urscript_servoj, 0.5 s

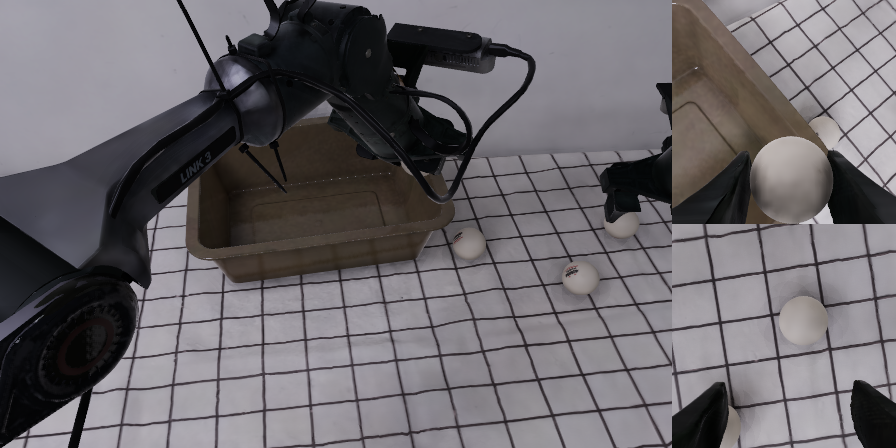R joints -3 110 -78 0 41 1, 448 -321 95, 34 -2 -94, -6 -100 0, 64. L joints -36 129 -124 -7 53 -2, 471 -67 163, 41 -39 -82, -54 -83 12, 39. Camera 19 16 544, 69 1 -73, -2 -100 -4
servoj([-0.0542, 1.9131, -1.3583, -0.0074, 0.7155, 0.0144]) # right
rq_move(92) # right
servoj([-0.6263, 2.2515, -2.1650, -0.1267, 0.9187, -0.0417]) # left
rq_move(156) # left

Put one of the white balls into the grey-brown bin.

servoj([-0.0697, 2.0538, -1.5495, -0.0048, 0.8046, -0.0002]) # right
rq_move(94) # right
servoj([-0.5838, 2.3249, -2.2402, -0.1458, 0.9155, 0.0010]) # left
rq_move(170) # left
